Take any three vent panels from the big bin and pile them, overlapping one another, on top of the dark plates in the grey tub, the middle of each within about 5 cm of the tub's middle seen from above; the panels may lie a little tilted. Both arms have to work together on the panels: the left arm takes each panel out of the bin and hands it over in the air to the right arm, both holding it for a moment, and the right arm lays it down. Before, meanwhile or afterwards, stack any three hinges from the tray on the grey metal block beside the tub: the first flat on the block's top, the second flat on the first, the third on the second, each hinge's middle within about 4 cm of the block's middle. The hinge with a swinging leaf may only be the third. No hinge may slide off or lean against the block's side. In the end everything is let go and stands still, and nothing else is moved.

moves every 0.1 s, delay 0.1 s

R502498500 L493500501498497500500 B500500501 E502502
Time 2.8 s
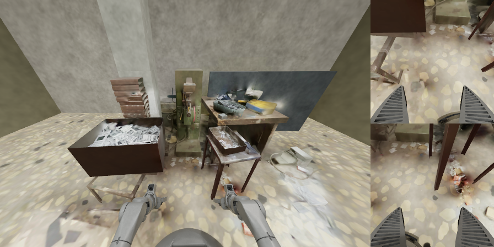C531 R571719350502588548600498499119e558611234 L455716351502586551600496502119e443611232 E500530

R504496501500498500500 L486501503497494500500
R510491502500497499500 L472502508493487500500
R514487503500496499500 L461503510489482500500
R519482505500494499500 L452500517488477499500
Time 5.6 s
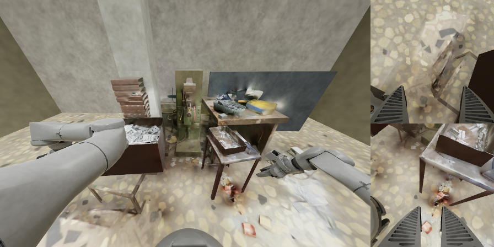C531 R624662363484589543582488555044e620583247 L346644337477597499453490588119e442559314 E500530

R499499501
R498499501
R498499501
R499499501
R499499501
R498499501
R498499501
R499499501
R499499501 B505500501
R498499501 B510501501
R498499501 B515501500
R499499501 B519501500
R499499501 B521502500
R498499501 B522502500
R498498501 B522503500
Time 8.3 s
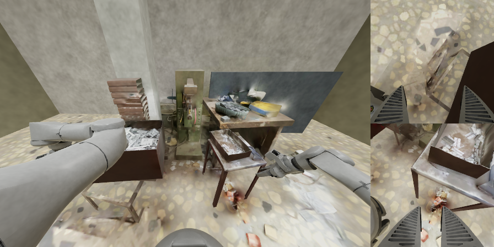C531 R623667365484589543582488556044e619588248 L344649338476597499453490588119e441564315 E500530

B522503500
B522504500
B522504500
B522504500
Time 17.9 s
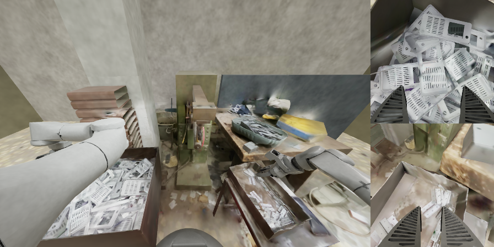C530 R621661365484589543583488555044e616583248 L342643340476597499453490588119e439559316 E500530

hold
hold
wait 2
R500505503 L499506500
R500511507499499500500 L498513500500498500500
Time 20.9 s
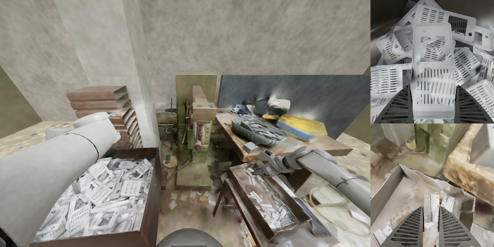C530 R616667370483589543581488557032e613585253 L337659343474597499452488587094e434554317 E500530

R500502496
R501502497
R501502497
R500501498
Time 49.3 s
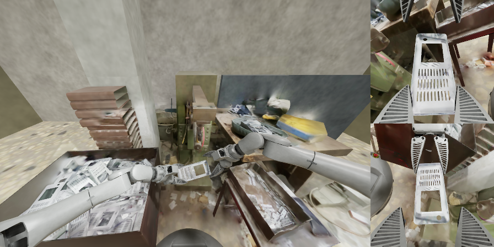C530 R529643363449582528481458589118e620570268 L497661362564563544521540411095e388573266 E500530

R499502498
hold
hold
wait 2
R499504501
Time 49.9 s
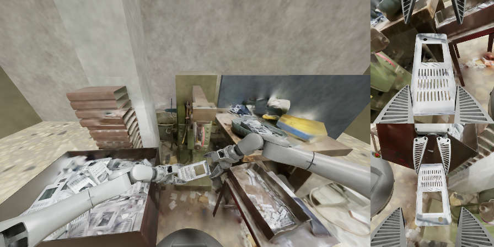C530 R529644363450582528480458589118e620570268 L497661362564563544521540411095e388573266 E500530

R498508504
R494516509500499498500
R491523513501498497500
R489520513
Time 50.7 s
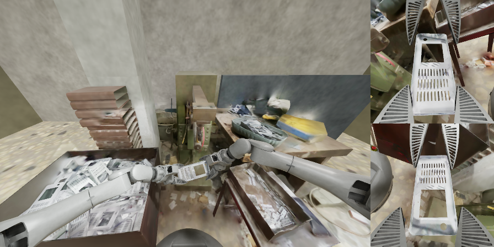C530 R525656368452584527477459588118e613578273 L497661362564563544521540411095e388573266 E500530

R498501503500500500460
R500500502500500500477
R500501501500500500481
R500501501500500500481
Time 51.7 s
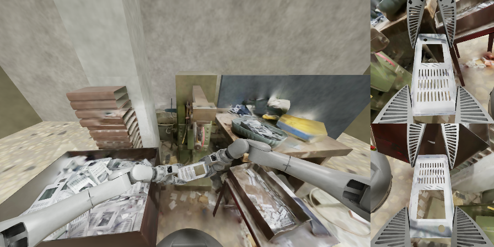C530 R524657369452584527477459588096e612579274 L497661362564563544521541411105e388573266 E500530

L492494494
R507499501 L485488488
R514498503 L478483483
R531493506 L470483483497492500500
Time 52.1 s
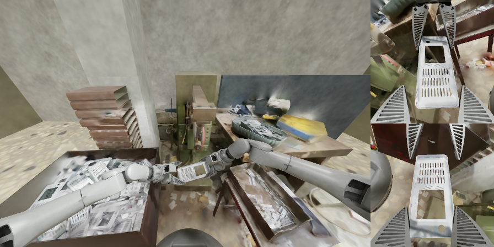C530 R526657369452584527477459588096e613578273 L493655361564563545522541412113e385568263 E500530

R544490508 L465485485495483500500
R558486513500501499490 L458493484493476501500
R564483515500501498490 L456497484491472501500
R564474522501502497490 L454501481490471500500e497504465
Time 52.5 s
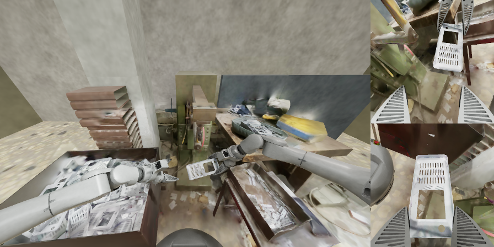C530 R544652373452584527477459588096e618572272 L478645360551563559547537420113e379558254 E500530

R562468526502503497490 L453500481490472499500e502520460
R557463531502505497490 L451506474488472496500
R555461532501506498490e499492513 L448503477488472495500
R550456535502510501490e498492513 L445504477489474494500
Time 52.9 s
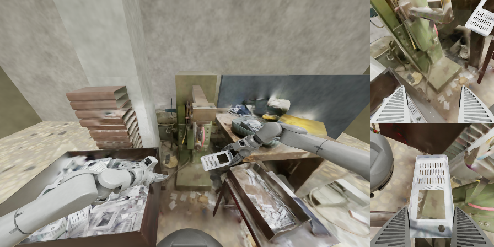C530 R568640383458586530480459589096e621565273 L457640356526569567577527442113e379563239 E500530

R546458534501514503490 L444503479490476494500
R546457535500520506490 L444506476489479494500
R545454537501524510490 L444505477490482494500e504501474
R542458533500528513490 L443509477491484494500e498487477
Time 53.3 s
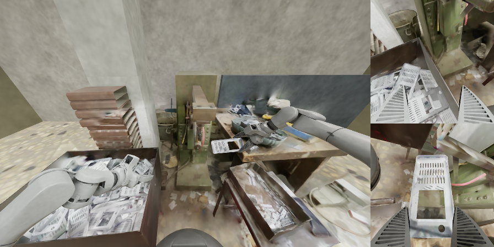C530 R587623397461583539503458591096e620561278 L433639350511576564594513468113e384571225 E500530

R542462530498531515490 L441512477491486495500
R539468527497532516490 L444513475491486495500
R535471525498532517490 L445515473490487495500
R533476521497532517490 L445516473491486496500e494480487
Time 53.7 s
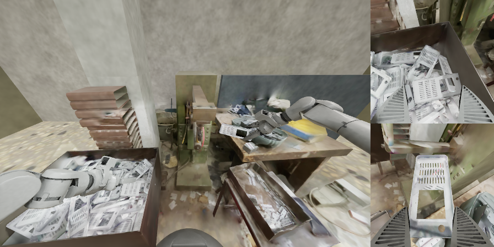C530 R604609408464576553549467581096e621558280 L409641342503582558599504488113e384567217 E500530

R533481517496532517490 L446517473492486496500e493476488
R533483516496532517490 L443519474493485498500
R535486514496532516490 L447520474493484497500
R537488512496532515490 L447520474494482497500e499491493
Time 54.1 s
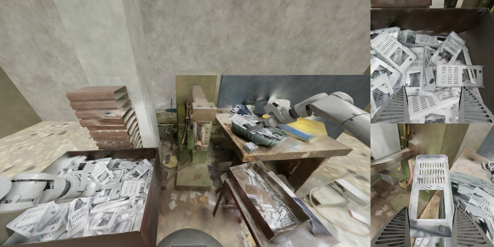C530 R618601416473572564586487550096e619557284 L385647333496587550600499509113e383562213 E500530

R540491511495532514490 L446520475495480498500e497488495
R547498509497530510490 L446522475496479500500
R551502509499529507490 L448522476496478500500
R539515506499519503490 L459519481497481499500e498495501
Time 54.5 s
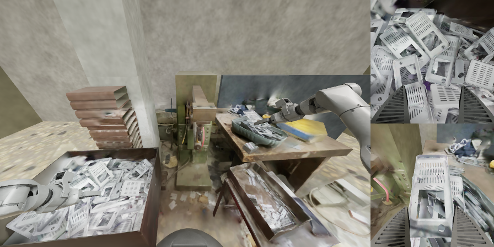C530 R639598420493572569600503506096e614557292 L363655323484590541593500537113e383560211 E500530

R522521506500509500490 L467514488499485499500e495490502
R514522510501504499490 L475511489499489500500
R505529511 L483509491499492499500
R500524508 L493505496500496499500
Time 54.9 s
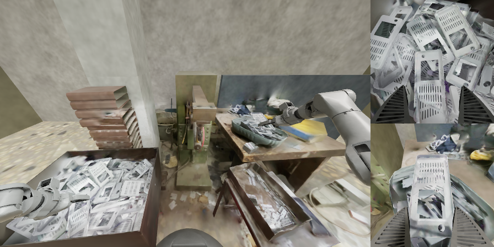C530 R649606423502572570600504493096e609558296 L350661318477591535584500555113e383559211 E500530

R499514505 L498502499
R500507502 Le496492501
R500505499 Le496491502
R501503499 L502502499
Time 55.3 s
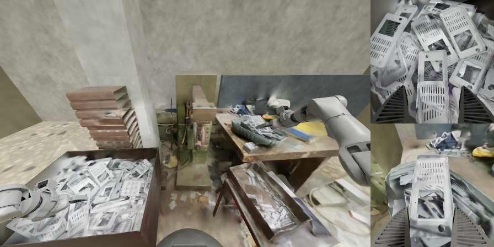C530 R648610425502572570600505493096e608560297 L348661317476590535582499557113e382559211 E500530

R501502500 L503502499
R501502500 L503501499
R502502500 L503501499
R501502500 L503501500
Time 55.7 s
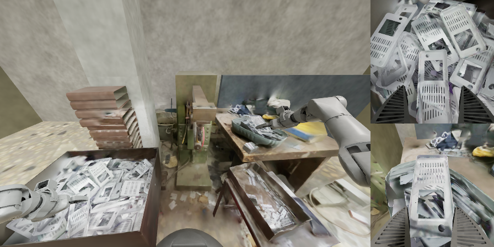C530 R648611425502572570600505493096e608560297 L348661317476591535582500557113e382558211 E500530

L502501500
L502501500
L502500500
L502500500
L502501500
L502501500
L502500500
R501501500500500499519 L502500500
R501502500500500499519 L502501500
R500496496500500500516 L502501500
R500488494 L502500500
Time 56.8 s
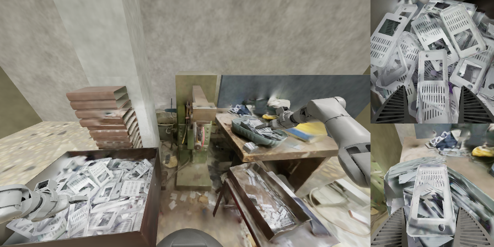C530 R648611425502572570600504493112e608561296 L348661317476591535582500557113e382558211 E500530

R500479487 L502500500
R500470482501500500500 L502501500
R500474476504501499500 L502501500
R498483472506502497500 L502500500
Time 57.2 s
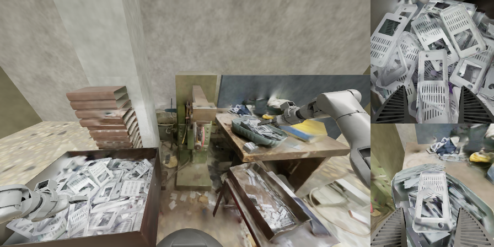C530 R648599420502569573600504492113e611561292 L348661317476591535582500557113e382558211 E500530

R493499466506501497494e512532453 L502500500
R488506464506501498494e509533449 L502501500
R491510456506501497488 L502501500
R486513451506500498492 L502500500
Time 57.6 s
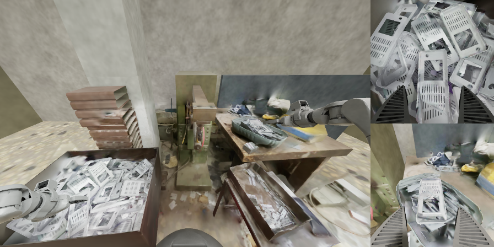C530 R648590408508558581599502489105e615572274 L348661317476591535582500557113e382558211 E500530

R480527442503499500488 L502500500
R477534436501499502491 L502501500
R477544436496498504488e493519433 L502501500
R476549438492497505493e499505437
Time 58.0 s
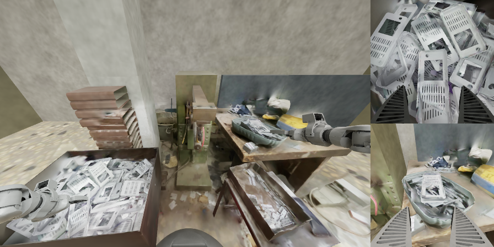C530 R642596386508552585599503489088e612586251 L348661317476591535582500557113e382558211 E500530

R482552441488497503490
R481554445486496504493
R480555448485496504491
R481556450484497503495e504489468
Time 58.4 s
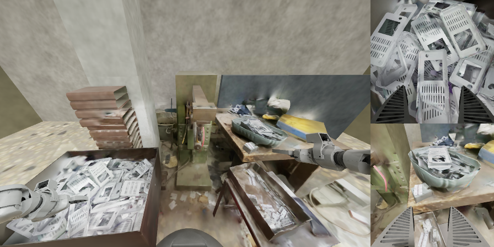C530 R636615363502565576599506492075e612587232 L348661317476591535582499557113e382558211 E500530

R481557453484498503500e505487473
R487558455484499501500
R484560458483499500500
R484561460483500499500
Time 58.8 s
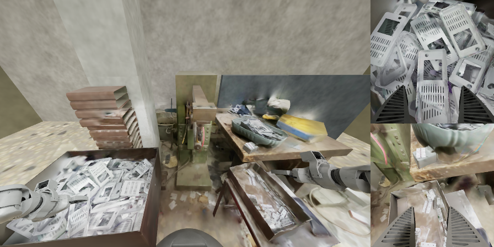C530 R629638345499580560599507493071e612584223 L349662317477591535582499557113e382558211 E500530

R485558464485502497500e495504497
R484556468486503496500e493506499
R488551472487503495500
R490542480490504494500
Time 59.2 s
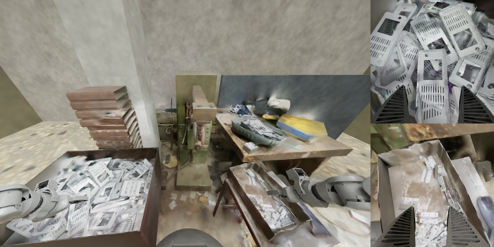C530 R623663329505591541599499489071e609587222 L349662317477591535582499557113e382558211 E500530

R491527490494503496500
R493517495497502498500e499501501
R496508498e504496499
R500502499
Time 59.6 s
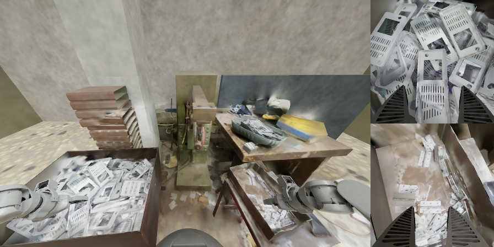C530 R621674325512594533599493485071e605591223 L349662317477591535582499557113e382558211 E500530

hold
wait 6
R500505501 L499506500500500499500
R500509502 L498512501501500497500
R501518505 L494523503504500495500
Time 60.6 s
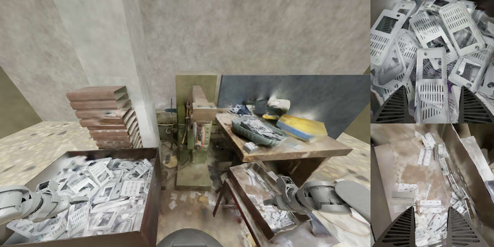C530 R621676324512594532599493485071e607590223 L349664317479591535582497557113e382558211 E500530

R502526507e514487502 L492533504506500493500
R503523508e517485503 L493532503504500494500
R507517505 L493525504503499497500
R504512503 L494515506
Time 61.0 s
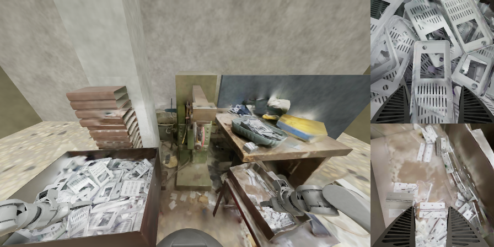C530 R621685326512594532599493485071e610587223 L348676318487590540582487556113e382560213 E500530

R502508505 L496510505
R501505506e506495504 L497506505
R501502505e508493503 L497503504
R502501501500500500474 L497501503500500500463
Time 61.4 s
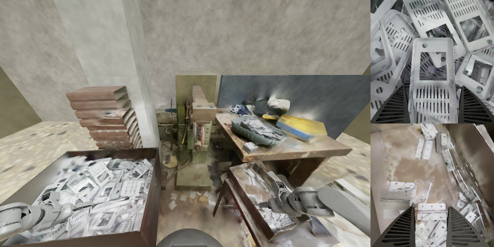C530 R621689327512594533599493485071e611586224 L347681319487590541581486556113e382562215 E500530

R502501498500500500474 L498501502500500500463
R501501498500500499487 L499500502500501501481
R501501498499500499488 L499500501500501501481
R501497500499500500488 L499493501500500500481
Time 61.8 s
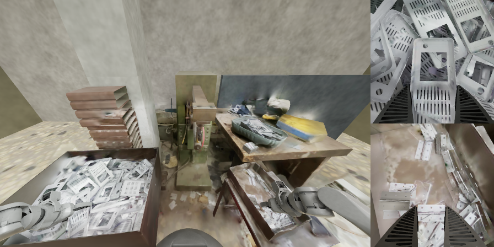C530 R621689328512594533599493485058e612585225 L347681319487590542581486556096e382562216 E500530

R501492502 L499486501
R501478504 L500479500
R501466505 L501477498
R500461501e515482499 L502473498
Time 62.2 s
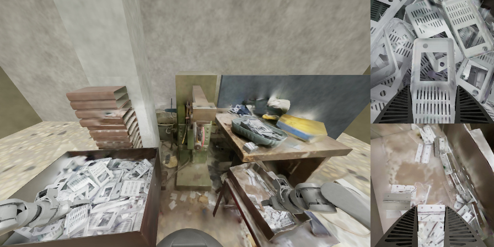C530 R622683328512594532599493484058e613584225 L346674320487590542581485557096e382560215 E500530

R500461496e518476497 L502470498
R503471496 L505478500
R501483496 L508487503499502500490
R500493497e507489498 L506494502
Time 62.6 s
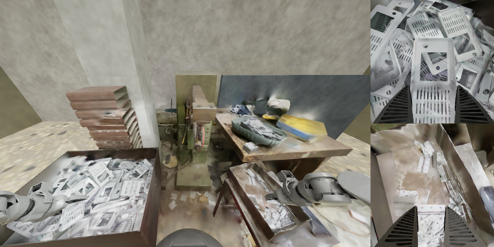C530 R622669328512594533599493484058e618578225 L347665321487590542581485556096e381557213 E500530

R500498499e506490498 L501497501
hold
hold
hold
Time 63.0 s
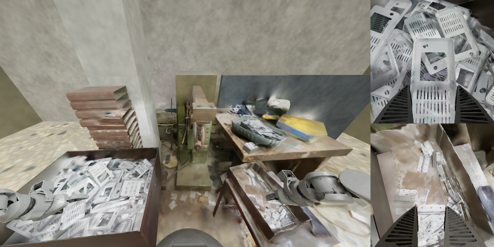C530 R622668327512594532599492485058e620575225 L348664321488590542582485556096e381557213 E500530

hold
hold
hold
hold
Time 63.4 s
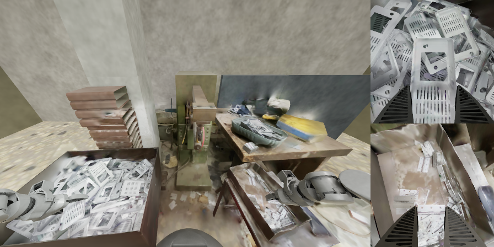C530 R622668328512594532599493485058e620575226 L348663321488590542582485556096e381557213 E500530

hold
R500499507 L504496504
R500497514 L508493507501501500490
R502490532502500498490 L520486517502503498490
R504485546503500497490e513486535 L528481523503504497490
R503472560505499498490e513483543 L537475532504507497490
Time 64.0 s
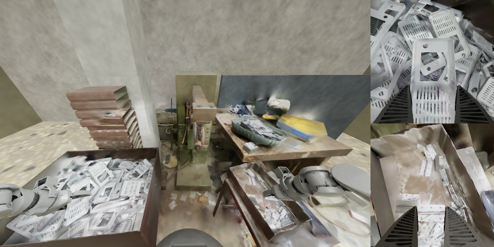C530 R620667334511594532599493486058e621574232 L353659326490589544583483553096e381557214 E500530

R505462568507498498490 L544473536505508497490e494492513
R503453571509497499490 L549473538505509498490e494492514
R501448569509496500490 L548474538505510499490
R502448567509495501490e497497541 L549474540506512500490
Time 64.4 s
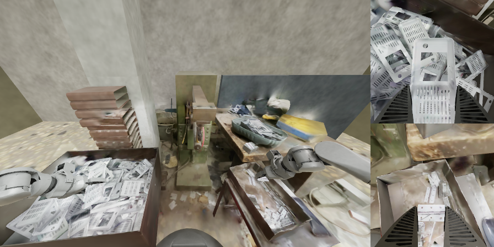C530 R619656357510592539599494489058e625568248 L372649339499587549588477542096e379555219 E500530

R504447568510495502490e494500541 L550474540507512501490
R502452567510495503490 L553475539508514502490
R505453567509494502490 L554476538508516503490
R507458566508495502490 L556478537508518504490
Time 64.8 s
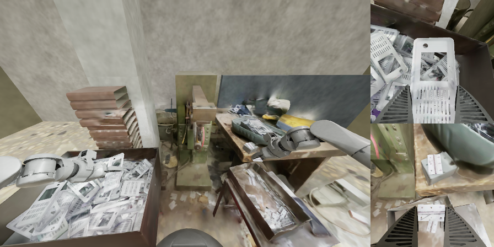C530 R619640381504587549600497497058e623567264 L393640354508583556595476522096e377553227 E500530

R507460567508496502490 L557479536509520506490
R505475554506497502490 L558482533509522508490
R503485543505498501490 L560484530509524509490
R502502527503499500490 L553486525508522509490e501497531
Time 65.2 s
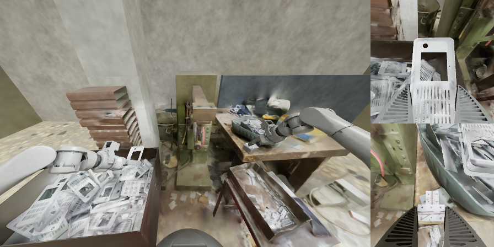C530 R622631402499584555600499502058e618565279 L417635366518578560598485490096e375549238 E500530

R500512515e498499505 L546488521507520509490e502505527
R500514507e501499500 L534489515506514506490
R503505506 L521489512505509504490
R502500504 L510496505502505501490
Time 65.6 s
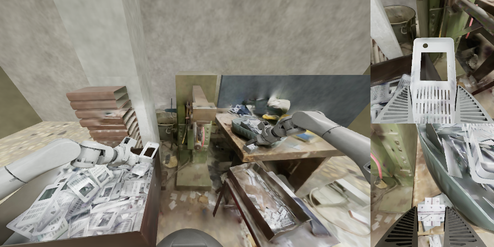C530 R622636407499583556600499503058e617565282 L434634371524576560594498466096e376549248 E500530

R501500502 L504495505e501508500
L500497503e501510499
hold
hold
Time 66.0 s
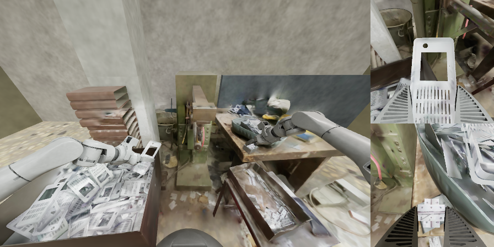C530 R622636408499583556600500503058e617565282 L435632372525575561593498463096e376550249 E500530

hold
hold
hold
hold
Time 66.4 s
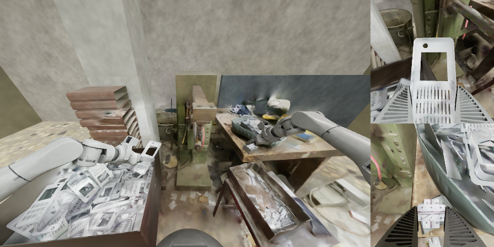C530 R622636408499583556600499503058e617564282 L435632373526575561593498463096e376550249 E500530

hold
R500501500500500500515 L507502501501503502490
R500502500500500500515 L514502502502506503490
R500495498500500500512 L530500505504513506490
R500489496 L542500508506518509490e505511524
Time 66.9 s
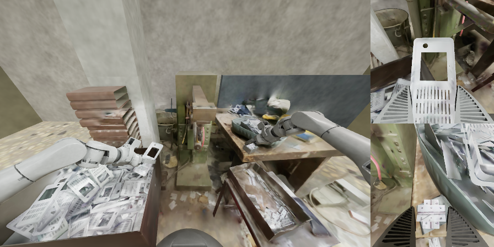C530 R622636408499582557600499503070e617564282 L439636371527576559590502457096e377550252 E500530

R500480492 L551498509507522510490e508516529
R500475490500499500500 L559502505507524510490
R485485491501493499500 L561504503507524510490
R469495493503487498500 L562506502507523510490
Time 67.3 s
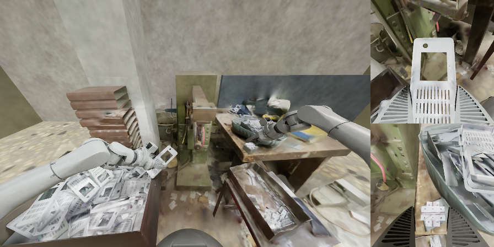C530 R620627407497582558600500505071e619562281 L460642371533577554570518431096e380555264 E500530

R451505493504479496500 L564509500507522510490
R441513490503474494500 L566511498507521509490
R436515486502471494512 L566513497506518507490
R435514484502469495512 L565515496506516506490
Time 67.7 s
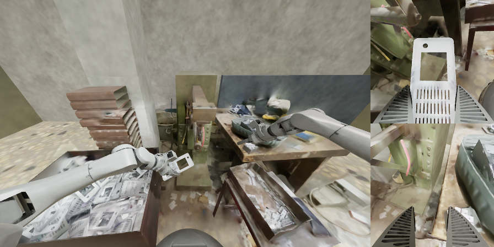C530 R599629404484580558593493536074e622561275 L485651367537579549542533415096e389563279 E500530

R436512481502468495519 L555513497504513505490
R438510479502468495514e497507500 L546510499503510503490
R440510473502468495520e496509500 L533506502503506502490
R437516465501467496514 L526506499502504502490
